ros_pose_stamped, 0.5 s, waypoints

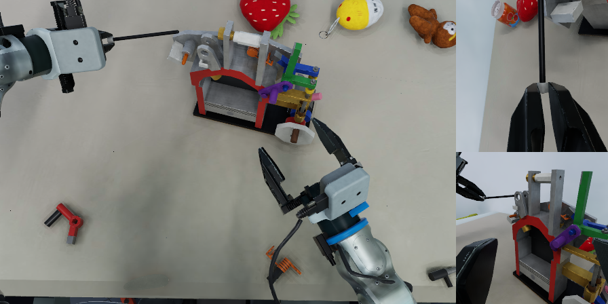R 276 -124 199, 87 48 12, 48 -88 3, 80. L 432 135 202, 63 -55 -55, -71 -12 -69, 8. Camera 80 -42 663, 36 0 -93, 0 -100 0
right_pose: {position: {x: 0.2765, y: -0.1245, z: 0.1985}, orientation: {x: -0.640, y: -0.174, z: -0.728, w: 0.177}}
right_gripper: {position: 0.0803}
left_pose: {position: {x: 0.4322, y: 0.1349, z: 0.2017}, orientation: {x: -0.583, y: 0.661, z: -0.468, w: 0.063}}
left_gripper: {position: 0.0083}

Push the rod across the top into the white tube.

right_pose: {position: {x: 0.2765, y: -0.1244, z: 0.1985}, orientation: {x: -0.640, y: -0.174, z: -0.727, w: 0.177}}
right_gripper: {position: 0.0816}
left_pose: {position: {x: 0.4388, y: 0.0997, z: 0.2487}, orientation: {x: -0.438, y: 0.745, z: -0.496, w: 0.083}}
left_gripper: {position: 0.0000}
